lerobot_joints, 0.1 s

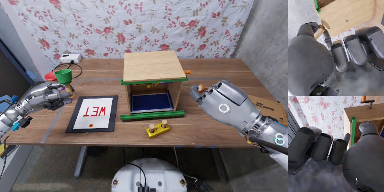R joints -128 -41 30 -160 -115 -2 -13, 345 -157 294, 93 -15 -32, -33 -74 -59, 31, tips -59 -144 229, -57 -185 231, -20 -142 134, -1 -145 130, 17 -145 120. L joints 93 46 -24 -101 -50 -15 -44, 381 299 265, -11 -99 -10, 94 -7 -32, 14, tips -72 155 213, -73 180 215, -35 150 115, -16 152 116, 7 157 113. Camera 42 28 609, 68 1 -74, 0 -100 -1
{"right_j1.pos": -128.0, "right_j2.pos": -41.2, "right_j3.pos": 29.9, "right_j4.pos": -159.7, "right_j5.pos": -114.6, "right_j6.pos": -1.7, "right_j7.pos": -13.2, "right_grip.pos": 33, "right_thumb_x.pos": -58.6, "right_thumb_y.pos": -143.8, "right_thumb_z.pos": 228.7, "right_index_x.pos": -57.4, "right_index_y.pos": -184.6, "right_index_z.pos": 230.9, "right_middle_x.pos": -20.5, "right_middle_y.pos": -141.5, "right_middle_z.pos": 133.6, "right_ring_x.pos": -0.9, "right_ring_y.pos": -145.1, "right_ring_z.pos": 130.2, "right_little_x.pos": 17.3, "right_little_y.pos": -145.5, "right_little_z.pos": 119.5, "left_j1.pos": 93.3, "left_j2.pos": 46.1, "left_j3.pos": -24.3, "left_j4.pos": -100.7, "left_j5.pos": -50.4, "left_j6.pos": -15.3, "left_j7.pos": -44.0, "left_grip.pos": 15, "left_thumb_x.pos": -71.7, "left_thumb_y.pos": 155.1, "left_thumb_z.pos": 213.2, "left_index_x.pos": -73.3, "left_index_y.pos": 179.7, "left_index_z.pos": 214.7, "left_middle_x.pos": -35.4, "left_middle_y.pos": 149.6, "left_middle_z.pos": 115.1, "left_ring_x.pos": -15.6, "left_ring_y.pos": 151.5, "left_ring_z.pos": 115.7, "left_little_x.pos": 7.4, "left_little_y.pos": 157.1, "left_little_z.pos": 113.1}

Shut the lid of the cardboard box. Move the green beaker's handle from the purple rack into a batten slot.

{"right_j1.pos": -126.3, "right_j2.pos": -43.1, "right_j3.pos": 28.1, "right_j4.pos": -159.7, "right_j5.pos": -116.4, "right_j6.pos": -2.0, "right_j7.pos": -14.3, "right_grip.pos": 32, "right_thumb_x.pos": -58.6, "right_thumb_y.pos": -143.8, "right_thumb_z.pos": 228.7, "right_index_x.pos": -57.4, "right_index_y.pos": -184.6, "right_index_z.pos": 230.9, "right_middle_x.pos": -20.5, "right_middle_y.pos": -141.5, "right_middle_z.pos": 133.6, "right_ring_x.pos": -0.9, "right_ring_y.pos": -145.1, "right_ring_z.pos": 130.2, "right_little_x.pos": 17.3, "right_little_y.pos": -145.5, "right_little_z.pos": 119.5, "left_j1.pos": 92.0, "left_j2.pos": 47.8, "left_j3.pos": -23.2, "left_j4.pos": -101.4, "left_j5.pos": -51.7, "left_j6.pos": -13.7, "left_j7.pos": -45.9, "left_grip.pos": 0, "left_thumb_x.pos": -71.7, "left_thumb_y.pos": 155.1, "left_thumb_z.pos": 213.2, "left_index_x.pos": -73.3, "left_index_y.pos": 179.8, "left_index_z.pos": 214.7, "left_middle_x.pos": -35.4, "left_middle_y.pos": 149.6, "left_middle_z.pos": 115.0, "left_ring_x.pos": -15.6, "left_ring_y.pos": 151.5, "left_ring_z.pos": 115.7, "left_little_x.pos": 7.4, "left_little_y.pos": 157.1, "left_little_z.pos": 113.1}
